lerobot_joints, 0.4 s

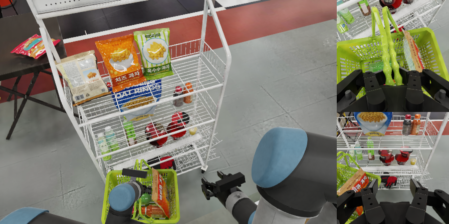R joints -216 -59 162 -242 -61 -23, 440 -261 829, 82 0 -57, 0 -100 0, 58. L joints -217 -51 123 -189 -86 -6, 563 5 701, 41 -23 -88, -50 -86 0, 0. Camera 160 24 1656, 60 -23 -77, -37 -93 -1
{"right_j1.pos": -216.5, "right_j2.pos": -59.3, "right_j3.pos": 162.0, "right_j4.pos": -241.8, "right_j5.pos": -60.9, "right_j6.pos": -23.0, "right_grip.pos": 68, "left_j1.pos": -217.5, "left_j2.pos": -51.4, "left_j3.pos": 122.5, "left_j4.pos": -189.0, "left_j5.pos": -86.4, "left_j6.pos": -6.5, "left_grip.pos": 0}

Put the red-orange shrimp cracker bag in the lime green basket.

{"right_j1.pos": -216.9, "right_j2.pos": -59.7, "right_j3.pos": 162.3, "right_j4.pos": -241.2, "right_j5.pos": -60.5, "right_j6.pos": -23.5, "right_grip.pos": 68, "left_j1.pos": -217.4, "left_j2.pos": -50.5, "left_j3.pos": 122.0, "left_j4.pos": -189.5, "left_j5.pos": -86.4, "left_j6.pos": -6.4, "left_grip.pos": 0}
